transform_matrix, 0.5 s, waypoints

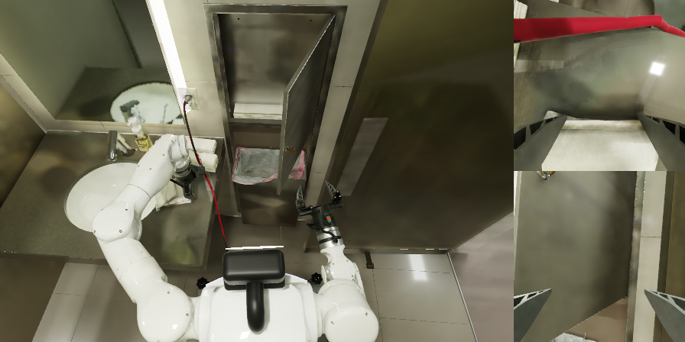R 421 -201 211, 96 18 20, 17 -98 8, 84. L 537 275 23, 5 0 -100, -98 -19 -5, 78. Camera -110 -8 1101, 56 0 -83, -3 -100 -2
right matrix: -0.215 0.169 0.962 0.421 0.042 -0.982 0.182 -0.201 0.976 0.079 0.204 0.211; gripper: 0.084
left matrix: 0.193 -0.980 0.050 0.537 -0.981 -0.193 -0.001 0.275 0.011 -0.049 -0.999 0.023; gripper: 0.078

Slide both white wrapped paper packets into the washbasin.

left matrix: 0.196 -0.979 0.057 0.517 -0.980 -0.197 0.003 0.349 0.009 -0.056 -0.998 0.025; gripper: 0.077
